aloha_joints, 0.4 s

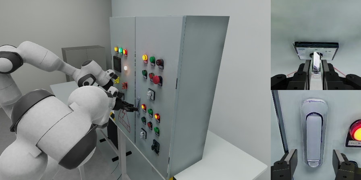R joints 106 -42 -73 -139 -120 125 58, 576 -30 343, 90 0 -43, 1 -100 2, 45. L joints 17 -13 -24 -141 -4 166 -51, 586 187 336, 61 -1 -79, 2 -100 3, 13. Camera 106 -818 835, 48 79 -38, 85 -52 0
[0.295, -0.233, -0.418, -2.458, -0.077, 2.896, -0.888, 0.15, 1.843, -0.727, -1.268, -2.422, -2.098, 2.183, 1.013, 0.53]

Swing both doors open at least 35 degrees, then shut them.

[0.295, -0.233, -0.418, -2.458, -0.077, 2.896, -0.888, 0.00, 1.876, -0.732, -1.304, -2.403, -2.128, 2.185, 1.040, 0.53]
